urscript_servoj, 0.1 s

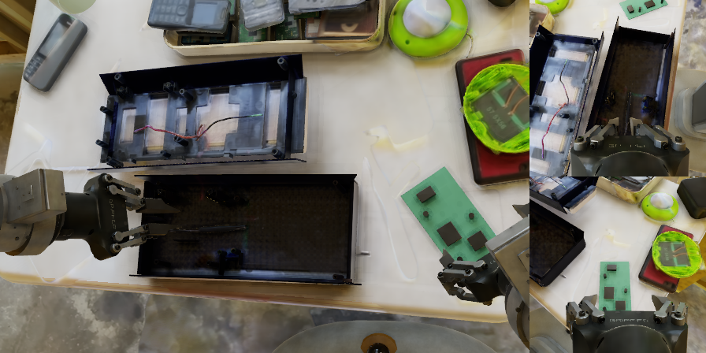R joints -105 23 19 138 54 -41 19, 264 -190 64, 45 29 -85, 54 -84 0, 84. L joints 127 25 -48 -130 -56 25 8, 277 163 82, 12 -40 -91, -98 -19 -4, 18. Camera 150 -194 853, 21 29 -93, 4 -96 -29
servoj([-1.8348, 0.4085, 0.3396, 2.4168, 0.9386, -0.7219, 0.3348]) # right
rq_move(45) # right
servoj([2.2170, 0.4362, -0.8381, -2.2712, -0.9855, 0.4409, 0.1423]) # left
rq_move(210) # left

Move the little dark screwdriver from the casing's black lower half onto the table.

servoj([-1.7323, 0.3767, 0.2196, 2.4094, 0.9780, -0.7120, 0.3851]) # right
rq_move(44) # right
servoj([2.2814, 0.5251, -0.8936, -2.2390, -1.0113, 0.4355, 0.1453]) # left
rq_move(211) # left
